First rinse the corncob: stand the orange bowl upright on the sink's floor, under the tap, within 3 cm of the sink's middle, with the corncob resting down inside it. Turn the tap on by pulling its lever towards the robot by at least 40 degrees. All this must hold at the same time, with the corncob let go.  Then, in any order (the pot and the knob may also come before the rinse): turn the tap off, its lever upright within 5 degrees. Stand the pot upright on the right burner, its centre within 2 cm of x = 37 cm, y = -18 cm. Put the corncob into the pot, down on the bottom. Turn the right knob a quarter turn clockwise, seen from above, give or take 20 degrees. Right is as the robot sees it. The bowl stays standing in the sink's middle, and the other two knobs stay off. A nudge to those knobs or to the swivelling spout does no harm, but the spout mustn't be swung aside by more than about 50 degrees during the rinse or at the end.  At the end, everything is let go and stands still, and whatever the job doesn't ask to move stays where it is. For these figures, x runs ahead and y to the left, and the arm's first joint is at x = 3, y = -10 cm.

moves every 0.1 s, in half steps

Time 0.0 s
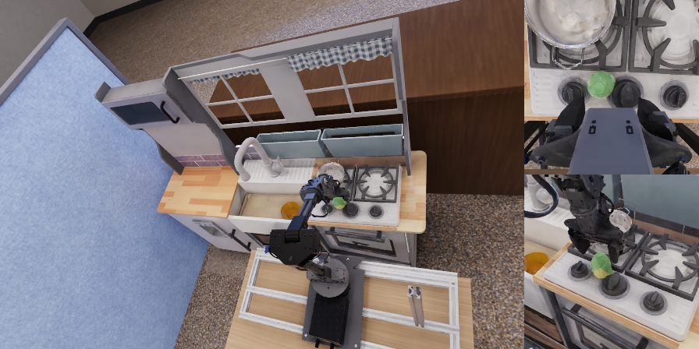C549 R466723381511597520403506523056

R493500515497500499494
R480498538496500501494
R466500564489496498485
R451506584483494500488
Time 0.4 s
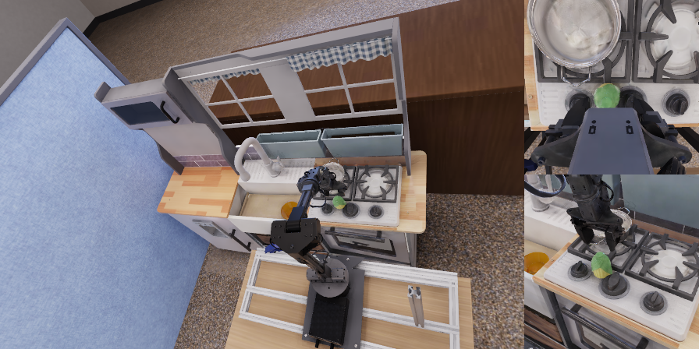C549 R465722386512598516404508525045

R443514597480492499485
R445518596480492499490
R449520581483494500491
R456520567486496500500
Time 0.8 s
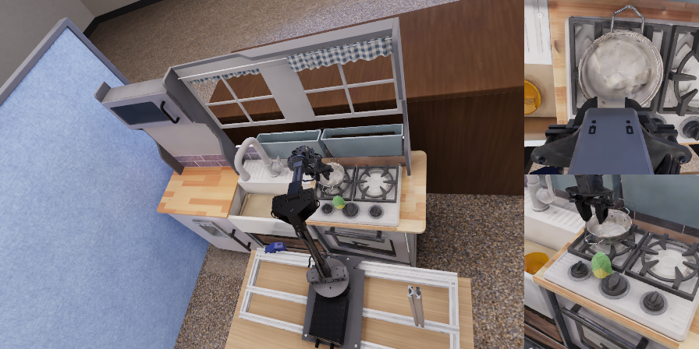C549 R456723405513599502403513521028

R467520547490496500500
R473516535493496500500
R481510518
R485508510
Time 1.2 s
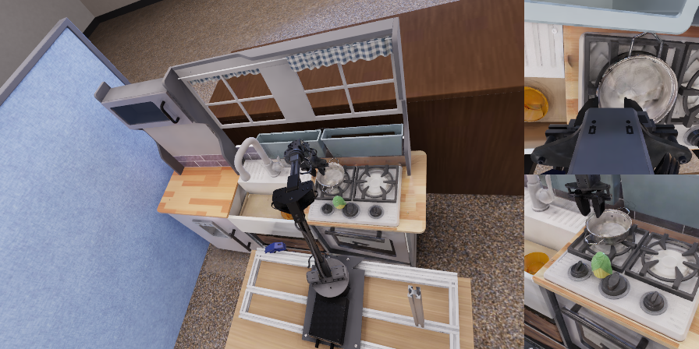C549 R453725411514599498403514519027

R491504504
R489504502
R489504502
R491504504
R491504504
R494502502
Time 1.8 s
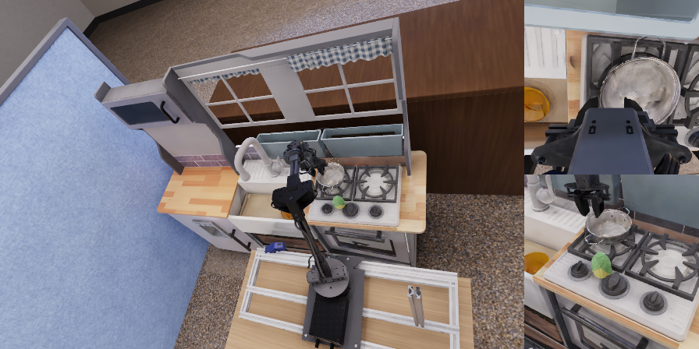C549 R452725411514599498403514518027

R496502501
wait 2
R500506500
R500512500
R500514500
R502514499
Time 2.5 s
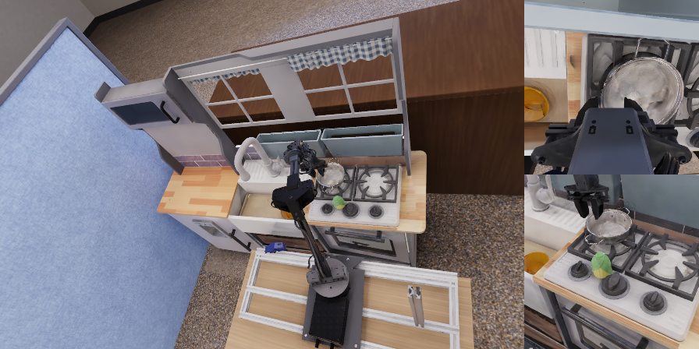C549 R452726411514599497403515518027

R503514501
R501514502
R503516501
R504516499
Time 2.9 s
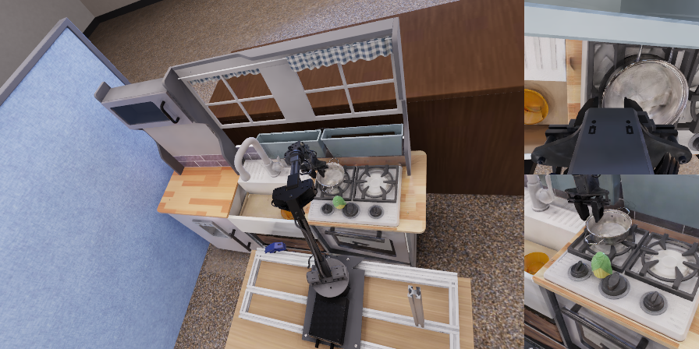C549 R452728411514599497403514518027

R503514501
R503516501
R503518501
R504516499
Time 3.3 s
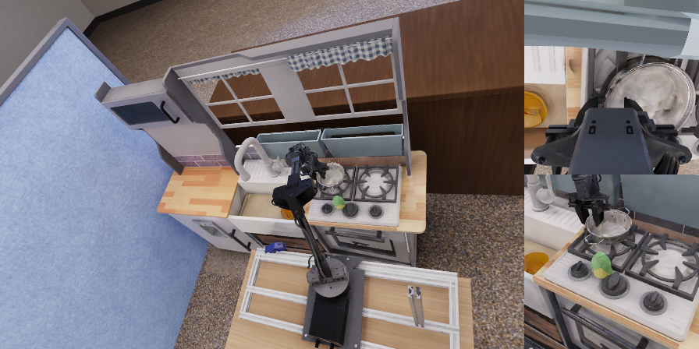C549 R452731411514599497403514518027

R504514499
R504516499
R503514501
R504514499
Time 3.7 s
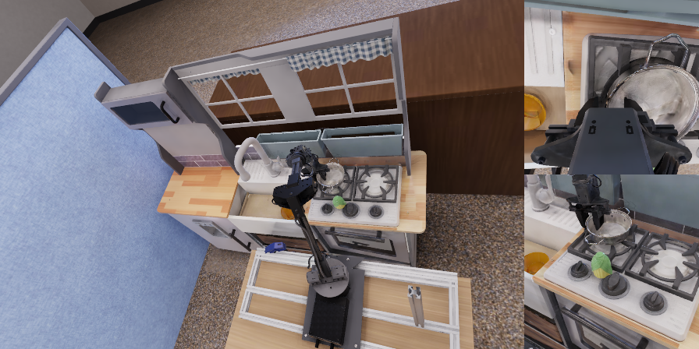C549 R452734411514599497403514518027

R504516502
R506512501
R504512499
R500500500
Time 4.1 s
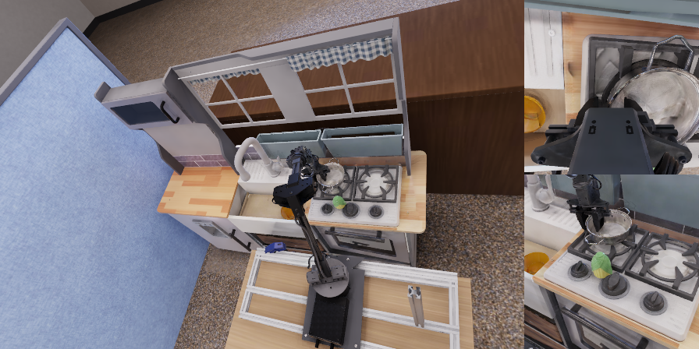C549 R452735411514599497403514518027

R500500500
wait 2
R502500499
R502496499
R501496502500500500473
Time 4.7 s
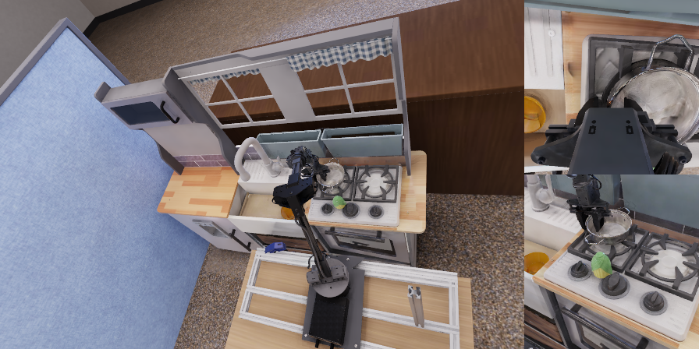C549 R452735411514599497403514518020

R502498499500500500473
R501496502503500501487
R500498500500500500493
R502498499500500500493
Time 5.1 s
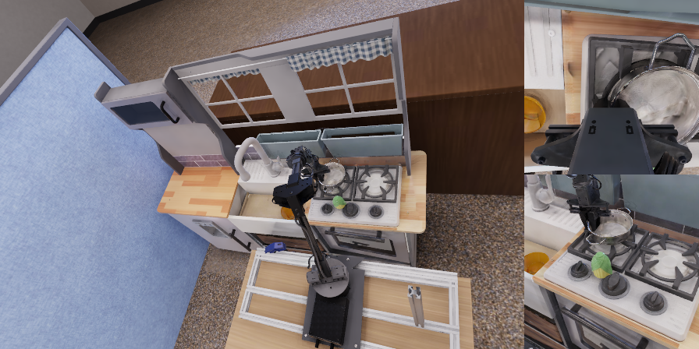C549 R452735411514599497403514518008

R502498499500500500493
R504480499
R506464498
R521460495
R537462487
R566474476
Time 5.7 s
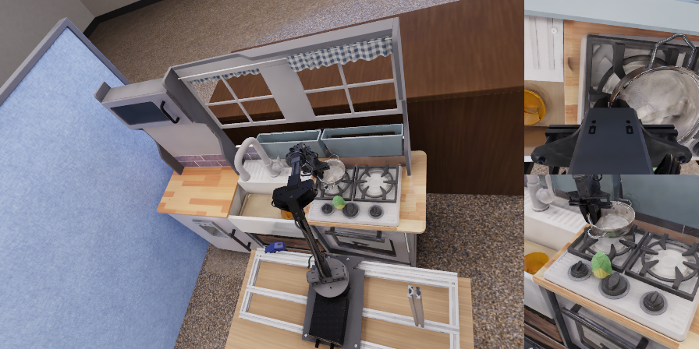C549 R453730411514599499402514516008

R596486466
R609494462
R611492460
R598496469
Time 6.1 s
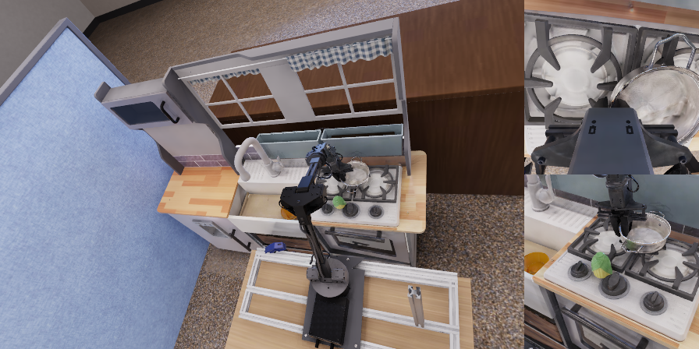C549 R473729402513599495402514516008

R586498473
R561514480
R543528488
R523530494
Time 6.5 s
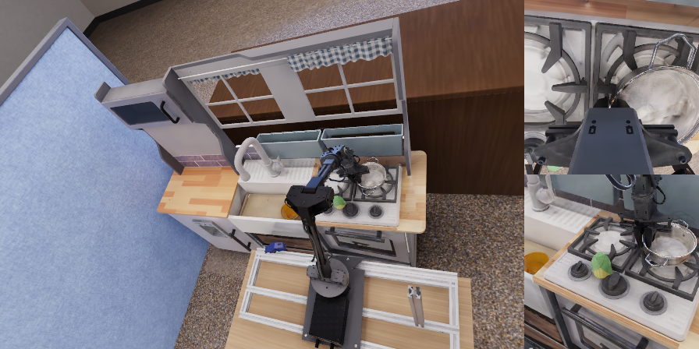C549 R483731399513599498403514518008

R512528497
R509514499
R509504499
R509500499
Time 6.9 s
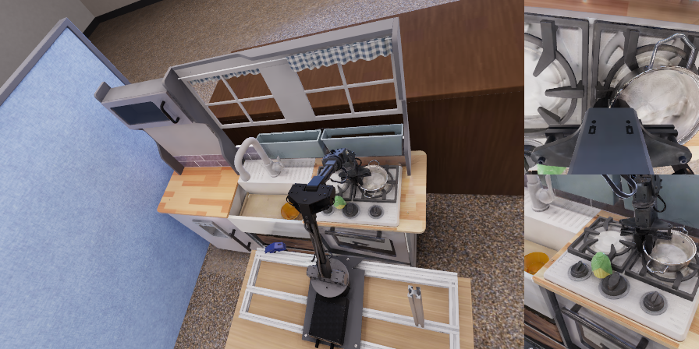C549 R484734399513599497403513518008

R507500500
R507500500
R507500500
R507500500
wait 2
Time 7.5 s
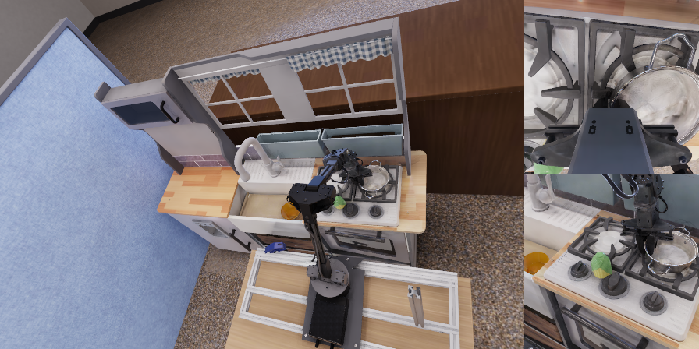C549 R484734398513599497403514518008

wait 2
R500498500500500500518
R500500500500500500518
R500500500500500500514
hold
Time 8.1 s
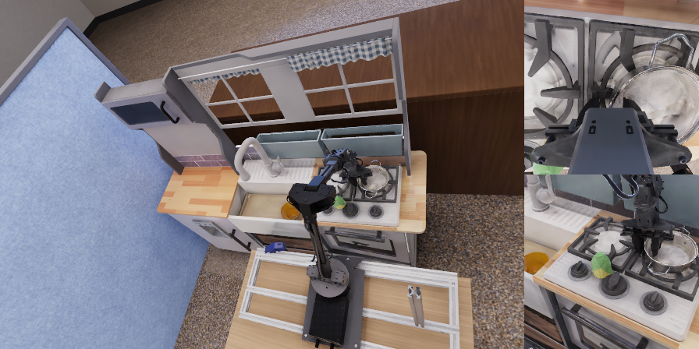C549 R485734398514599497403514518025

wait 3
R496480501
R494460502
R484444501
R472432502502498503500
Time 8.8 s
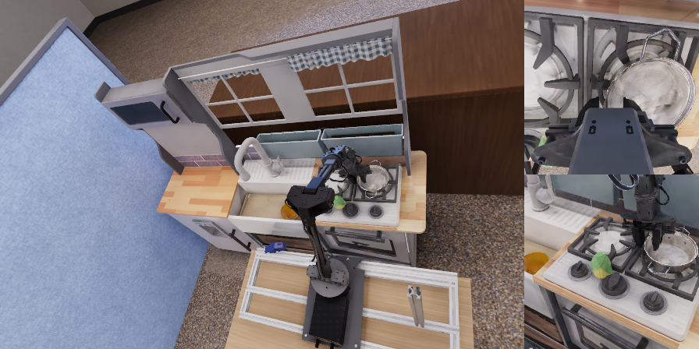C549 R485728398514599497403515519025

R452448504505498507500
R432470503503496508500
R395490502502494513495
R372500500502494518495
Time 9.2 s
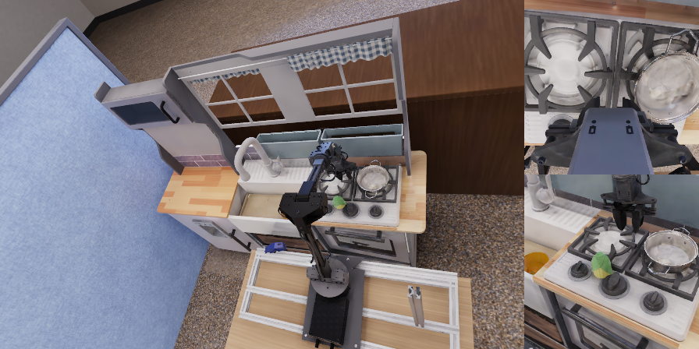C549 R472722399509600501402508518022

R360506497502492518494
R357506496504492519500
R357506496504490519495
R357506496505490518500
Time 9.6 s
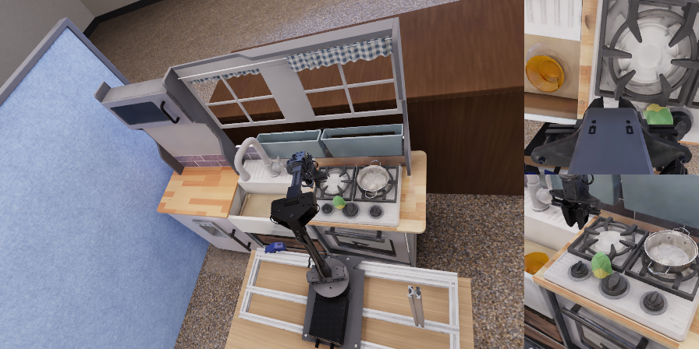C549 R445724399496600503401495514016

R362520497504492517500
R367532497503492515500
R394554497500494510500
R412570499500496507500
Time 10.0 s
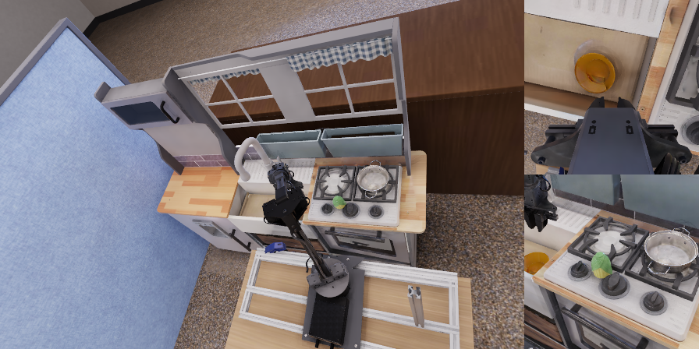C549 R425729400487599507401487510015

R433590502
R445602501
R458598499
R469586497
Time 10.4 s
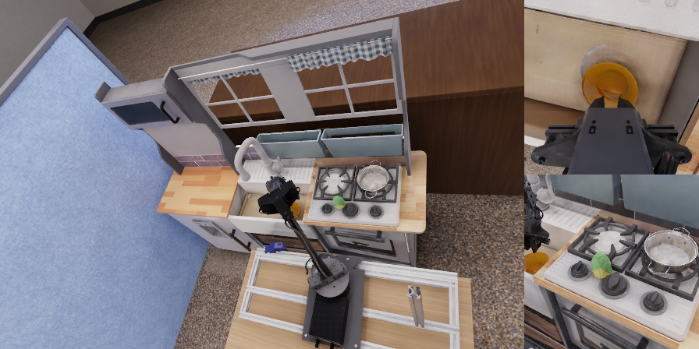C549 R415750402486599506402485509015

R479558497
R485542496
R488522496
R488506496
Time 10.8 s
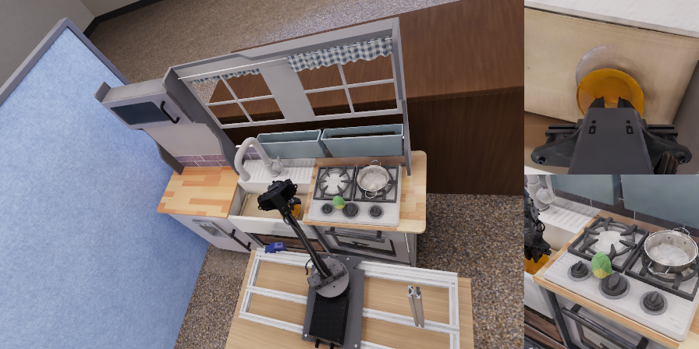C549 R414757402486599505402485511015

R489500498
R489500498
R489500498
R489498498
R492500498
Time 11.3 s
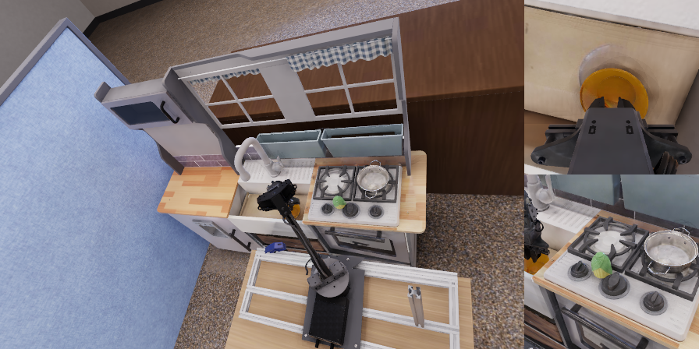C549 R413757402485599506402485510015

R496502498
hold
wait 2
R498516501
R498532501
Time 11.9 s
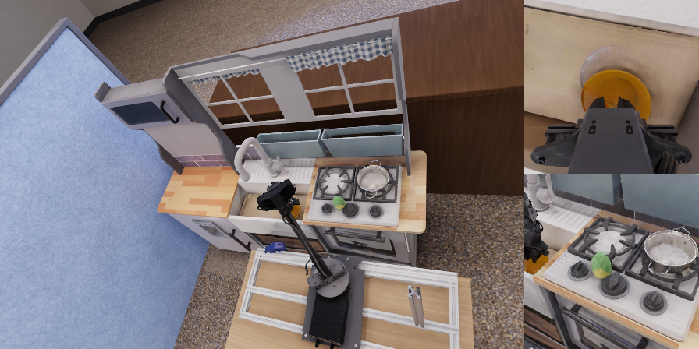C549 R412759402485599506402484511015

R494538499
R489534502
R474520508502498506500
R459508511504498509500
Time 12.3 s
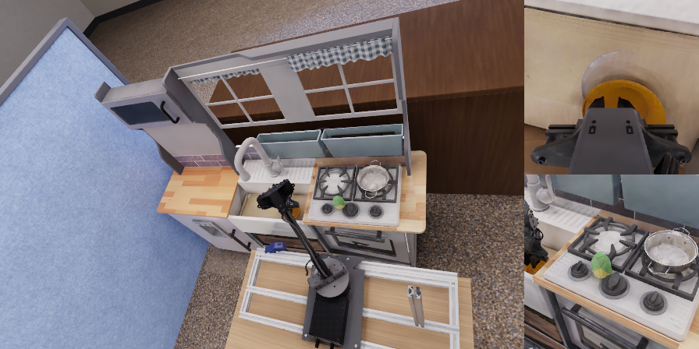C549 R410764403483598506402483511015

R454502514505498511500
R452502516505498511500
R454502514505498511500
R453502513505498511500
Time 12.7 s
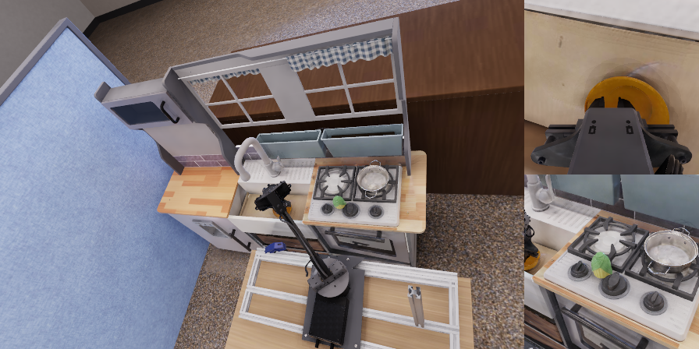C549 R399764407474596510404473510015

R456502511504498509500
R459502511504498509500
R470502509505498507500
R479502505
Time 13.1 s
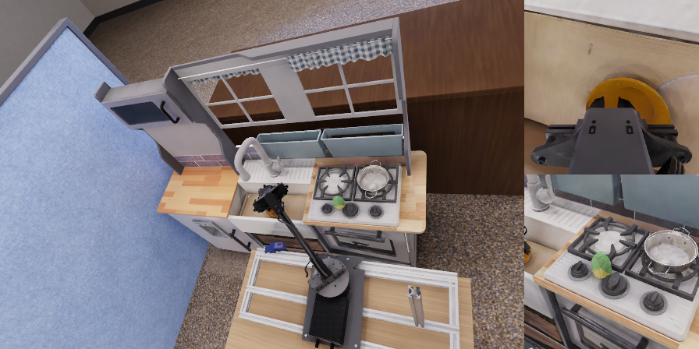C549 R392765409468594513406467509015

R489500502
hold
hold
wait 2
R503482498
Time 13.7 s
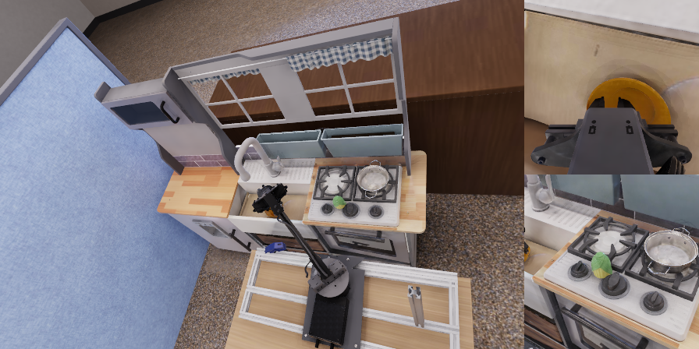C549 R391764409468594513406467508015

R505464494
R521436488
R535408488
R560400485499500503507
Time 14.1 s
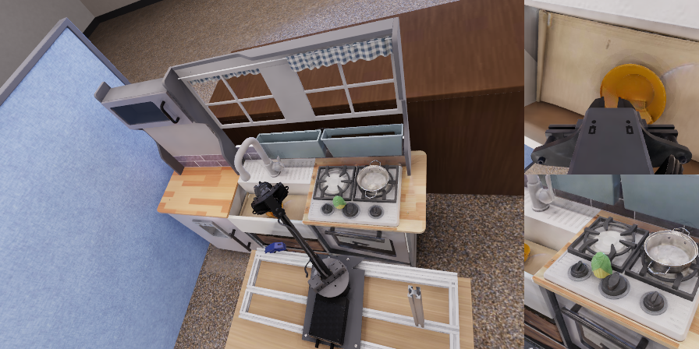C549 R393751407466593514406465506016

R579402485499502503507
R602410483501506494513
R609414479505508489509
R606432467509510482513
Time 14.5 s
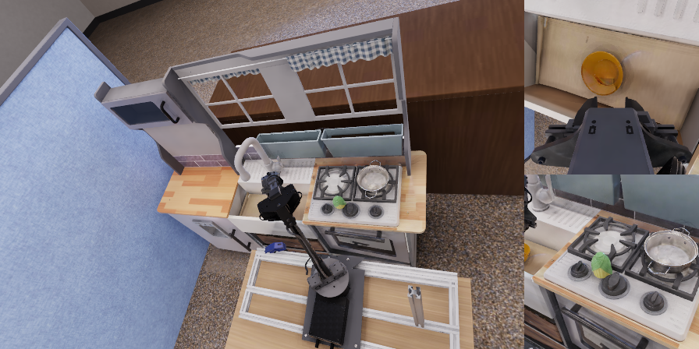C549 R411735403472594518405470508031

R605444462514512474510
R604454458514512471514
R602460457516512470509
R591466462515512473511
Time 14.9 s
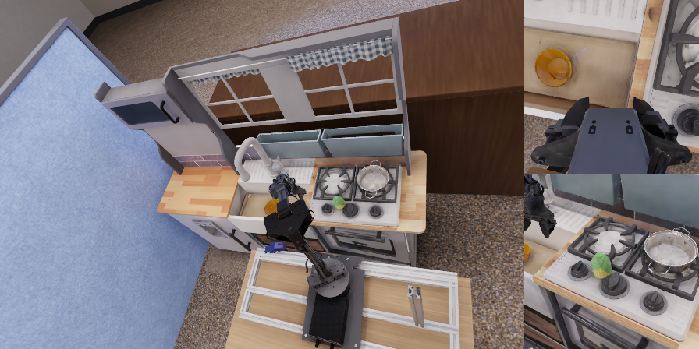C549 R430726394494596527401490513048

R578468466514512478507
R558478475509508484506
R542484481507506488500
R525492490504506495500
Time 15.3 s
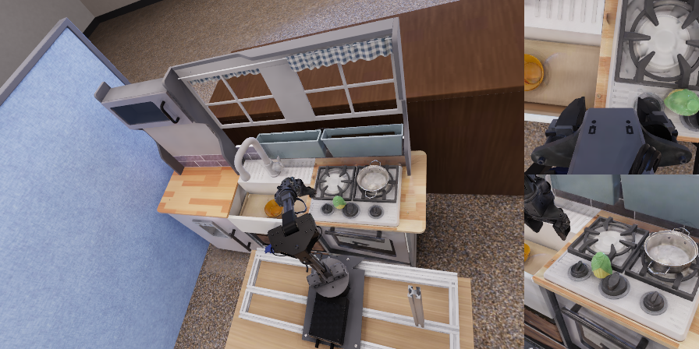C549 R440722390505594534401499517055

R515498494
R509500496
R509500496
R508500497
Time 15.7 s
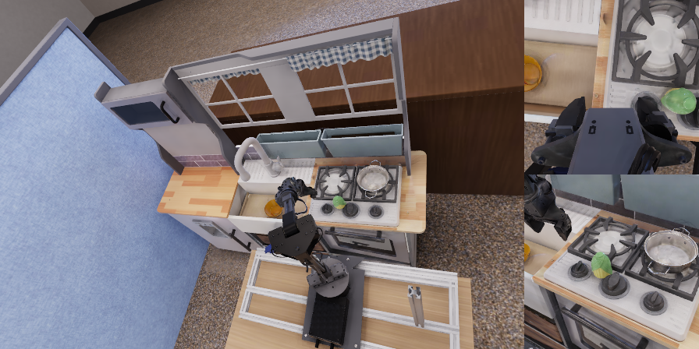C549 R440722389505594534402499518055

R508500497
R506500498
hold
hold
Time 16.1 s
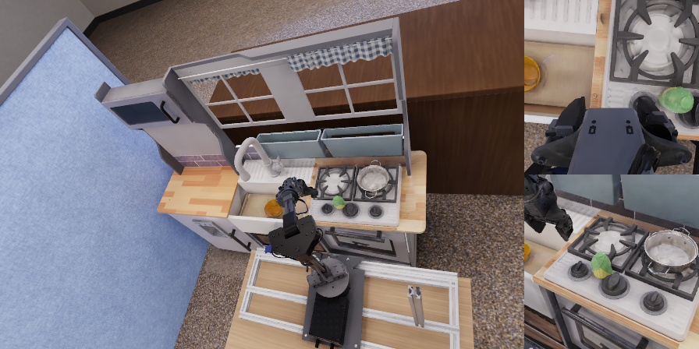C549 R441722389506594534402499519055

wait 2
R517500496
R532502490
R561504483
R581502476
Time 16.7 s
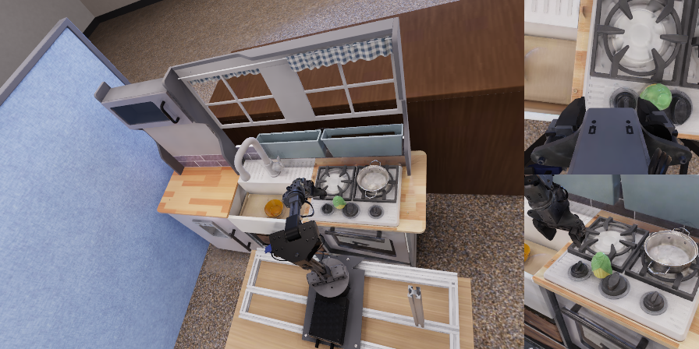C549 R450723386507594532401502516055

R581504481
R572506485503506501500
R553522495
R538534503
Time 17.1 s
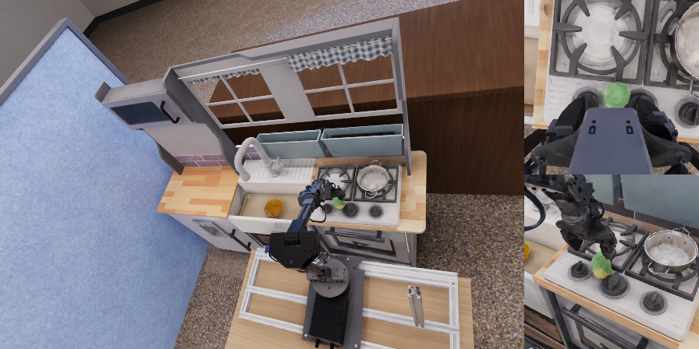C549 R462724384508594534401502517055

R518542509
R507548510
R501538512
R502528506
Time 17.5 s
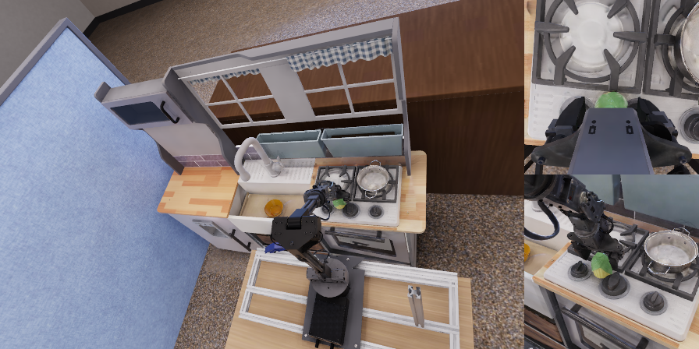C549 R464732386507594534402501518055

R501514504498500501495
R499506503501500502495
R499502503501500502493
R499502503500502500493
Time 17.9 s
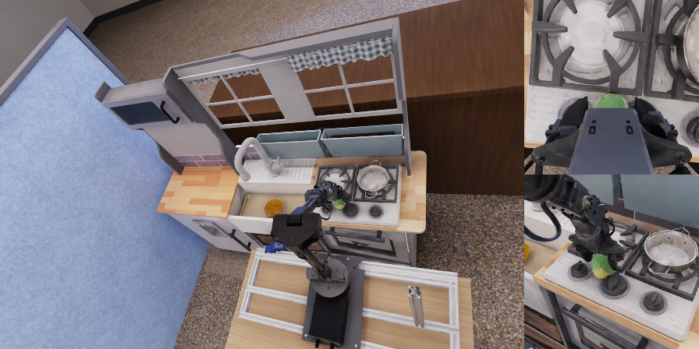C549 R464733386507594534402501518049

R498504501500500500493
R498502501500500500493
R498502501500500500493
R498502501500498500493
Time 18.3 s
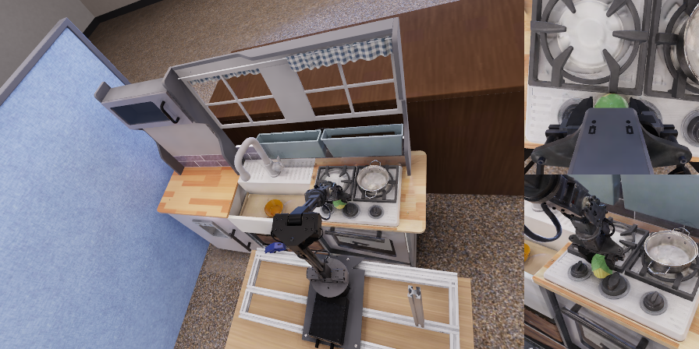C549 R464733386507594533402501518037

R498500501500500500493
R498500501500500500493
R498500501500500500493
R500500500500500500493
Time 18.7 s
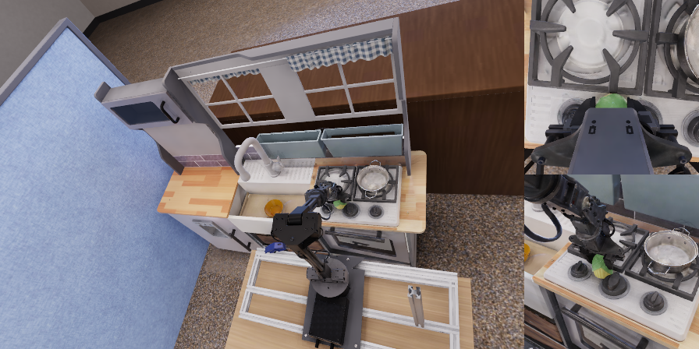C549 R464733386507594533402501518032

R500500500500500500495
R500500500500500500495
R500500500500500500506
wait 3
R500482500
R500464500
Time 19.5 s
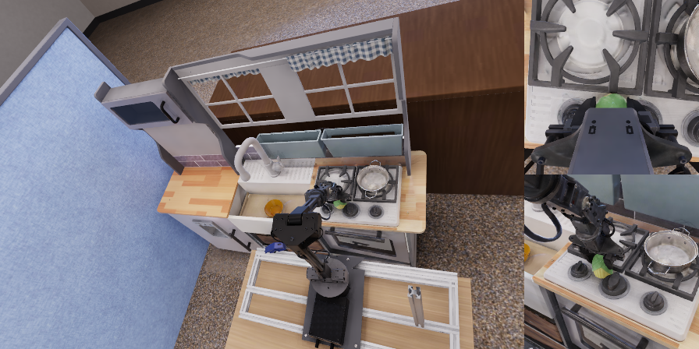C549 R464733386507594533402501518032

R491448504500496500500
R485436506500492500500
R466448514503484501500
R448468519501478502500
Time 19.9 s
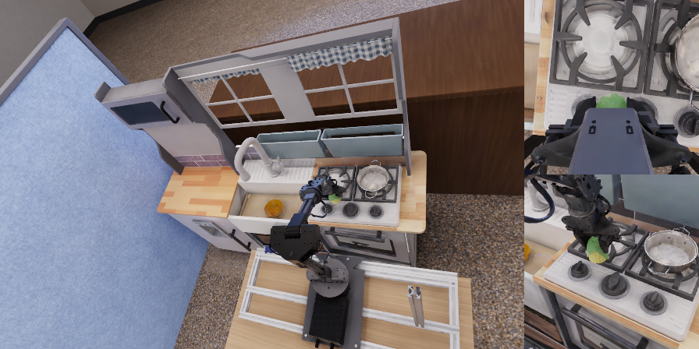C549 R461724387505594533401500514032

R424488523497466499500
R407498527497460499500
R397504527497456502500
R397508527496454501500
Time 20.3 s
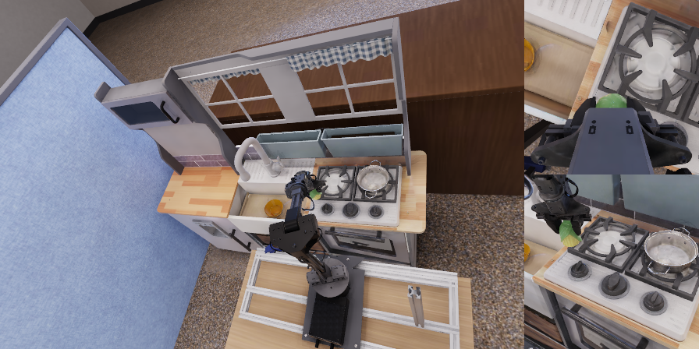C549 R447722393497594534400501491032

R395512528497456502500
R394514526497458502500
R393524525498462501500
R389532525501466502500
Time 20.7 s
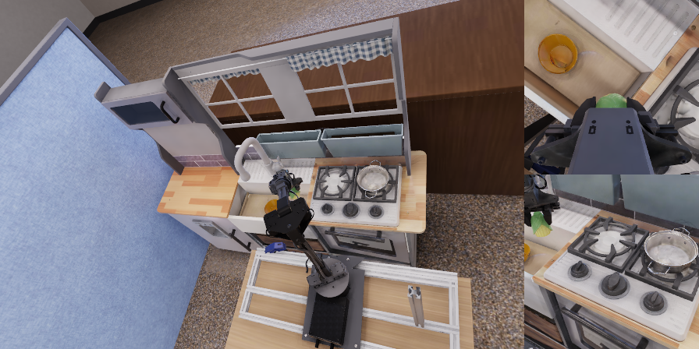C549 R424726400487594530408500461032

R391550521498476501500
R392564523498484501500
R400572520500490500500
R408576514500494500500
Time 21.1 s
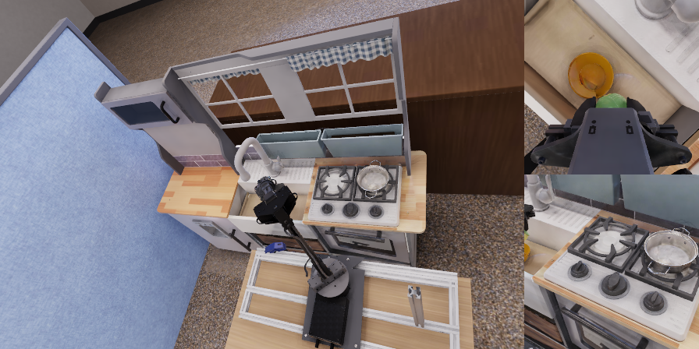C549 R404738406483594528411498454032

R432570510
R452562508
R473546506
R482532502
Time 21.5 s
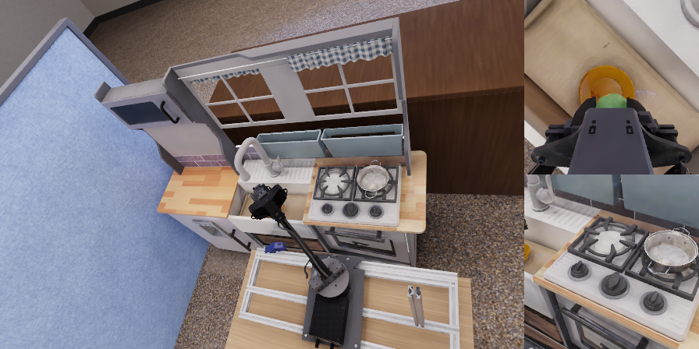C549 R397749408483595528412498453032

R491514501
R494502502
R496496501
R496496501
R496496501
R496498501
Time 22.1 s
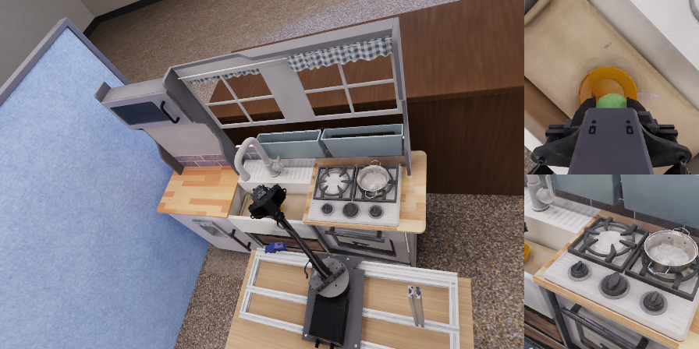C549 R396751408483595528412498452032

hold
hold
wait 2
R500516500
R497532502
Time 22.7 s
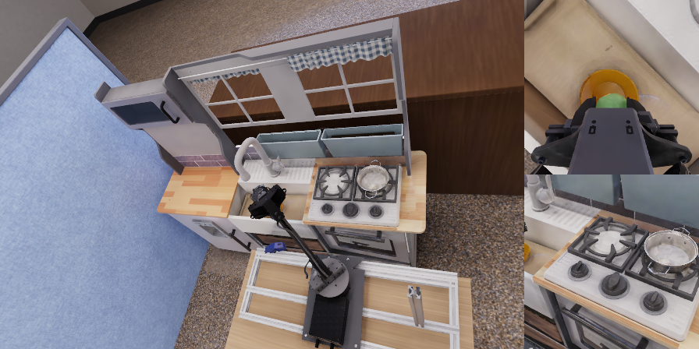C549 R395752408482594529412498452032

R499540498
R499542496
R499532498
R500524500
